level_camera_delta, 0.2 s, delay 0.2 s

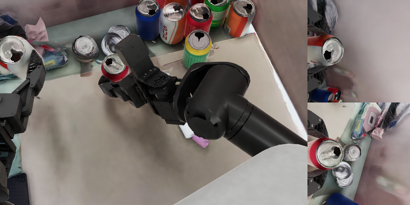R -94 800 381, -50 65 57, 76 1 65, 62. L -262 620 330, -1 25 97, 100 0 1, 62. Camera 885, 0 94 35, 100 0 0

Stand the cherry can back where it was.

R500502500500500499467 L500500500500500500459
